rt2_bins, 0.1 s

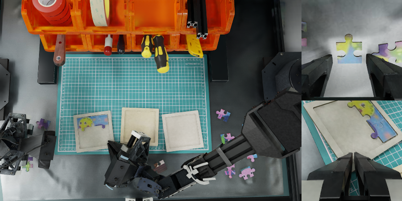R -164 76 18, 52 67 -53, 85 -45 26, 0. L -158 314 12, 1 1 -100, -99 12 0, 39. Camera -186 -10 790, 19 -3 -98, -2 -100 3

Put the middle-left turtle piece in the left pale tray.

0 128 128 128 128 128 128 255 128 128 128 128 128 128 84
